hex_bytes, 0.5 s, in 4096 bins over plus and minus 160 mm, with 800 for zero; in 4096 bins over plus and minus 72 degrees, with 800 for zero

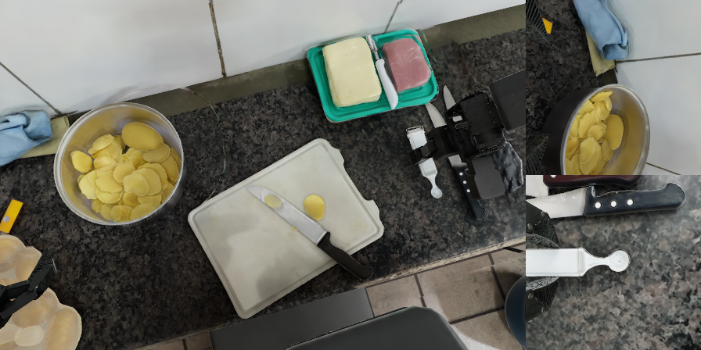R 365 924 244, 0 100 1, -97 0 -26, 35. L -427 780 56, 10 61 78, 99 0 -12, 95. Camera 958, 0 98 22, 100 0 0

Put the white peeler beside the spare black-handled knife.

7FF7F586E800809803797800800800800800800000
